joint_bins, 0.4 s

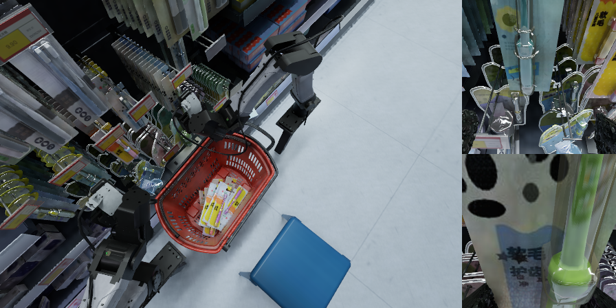R joints 68 111 58 23 63 28, 304 -50 555, 98 2 -22, 2 -100 -1, 52. L joints -61 42 30 -31 -52 -36, 218 284 605, 91 -1 -42, -1 -100 0, 83. Camera -117 162 1239, 24 -27 -93, -75 -66 0

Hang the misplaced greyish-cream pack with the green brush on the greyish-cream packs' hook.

128 128 127 129 127 127 228 128 128 128 128 128 128 229
